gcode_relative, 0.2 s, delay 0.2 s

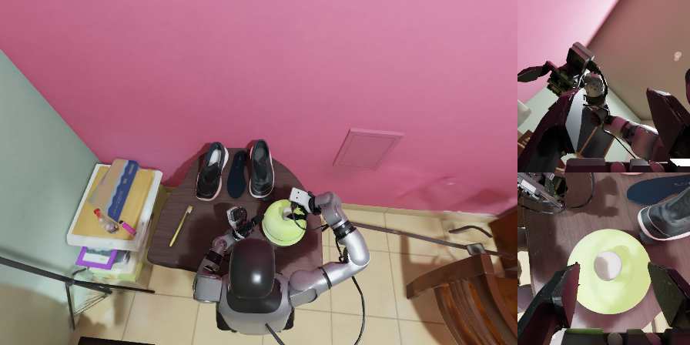R 294 -127 232, 17 61 -77, 96 -27 0, 63. L 239 -1 248, 15 -57 81, -65 56 51, 59. Camera -105 9 1205, 49 -1 -87, 2 -100 2

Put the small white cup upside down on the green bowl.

T1 G91 G1 X-0.1 Y-0.1 Z2.2 A0.0 B0.0 C0.0 S63.9
T2 G91 G1 X-0.8 Y1.3 Z2.1 A0.0 B0.0 C0.0 S58.7
